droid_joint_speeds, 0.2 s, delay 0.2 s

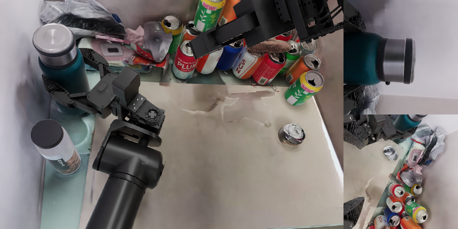R joints -116 -24 102 -104 -161 29 -61, 453 54 350, 39 19 -90, 43 -90 -1, 92. L joints -11 12 -24 -78 12 -12 75, 531 361 176, 59 81 3, 81 -59 2, 80. Camera 154 203 706, 42 -15 -89, -7 -99 14

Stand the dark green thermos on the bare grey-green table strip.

[0.00, 0.00, 0.00, 0.00, 0.00, 0.00, 0.00, 0.00, 0.00, 0.00, 0.00, 0.01, 0.00, 0.00, 0.00, 0.58]
